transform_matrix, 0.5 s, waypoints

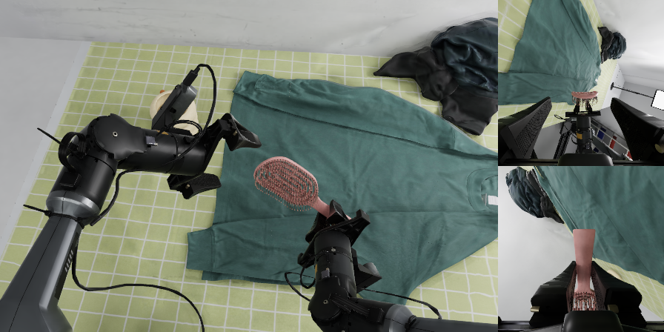R 287 -52 157, 90 -3 -44, -34 60 -72, 24. L 313 121 271, 33 -69 -65, 30 -57 76, 100. Camera -25 64 842, 50 5 -86, 8 -100 0
right matrix: -0.288 -0.335 0.897 0.287 -0.798 0.602 -0.031 -0.052 -0.529 -0.725 -0.441 0.157; gripper: 0.024
left matrix: 0.895 0.298 0.332 0.313 0.446 -0.575 -0.686 0.121 -0.013 0.762 -0.647 0.271; gripper: 0.100

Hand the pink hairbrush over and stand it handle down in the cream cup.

right matrix: -0.223 -0.329 0.918 0.288 -0.825 0.565 0.001 -0.047 -0.519 -0.757 -0.397 0.167; gripper: 0.010
left matrix: 0.899 0.323 0.296 0.319 0.432 -0.539 -0.723 0.112 -0.074 0.778 -0.624 0.275
